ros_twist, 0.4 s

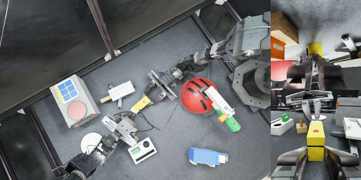R 178 -23 21, -18 97 -15, 98 19 1, 29. L 161 54 40, 31 -73 -60, 94 32 10, 0. Camera 131 52 753, 15 -8 -99, -51 -86 0

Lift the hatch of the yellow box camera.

right_twist: {linear: {x: 0.003, y: 0.001, z: 0.001}, angular: {x: 0.00, y: 0.00, z: 0.00}}
right_gripper: {position: 0.000}
left_twist: {linear: {x: 0.019, y: -0.021, z: 0.103}, angular: {x: 0.17, y: 0.13, z: -0.01}}
left_gripper: {position: 0.000}
